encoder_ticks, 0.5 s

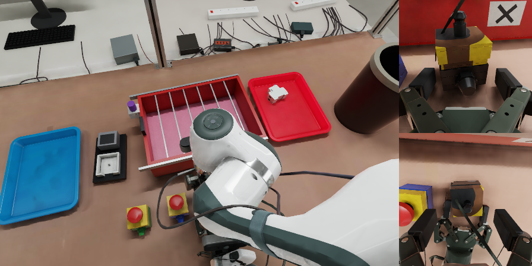R joints -73 -23 126 -124 25 134 33, 318 -78 115, -1 -2 -100, 9 -100 2, 82. L joints -90 54 5 -99 88 112 -153, 291 -87 17, 96 -9 -26, -9 -100 0, 83. Camera 143 -7 790, 47 -10 -88, -22 -98 -1
1218,1787,3483,633,2329,3572,2421,82,1029,2663,2110,921,3053,3317,311,83

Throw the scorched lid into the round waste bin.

1213,1792,3497,602,2340,3613,2377,82,1029,2663,2110,921,3053,3317,311,83
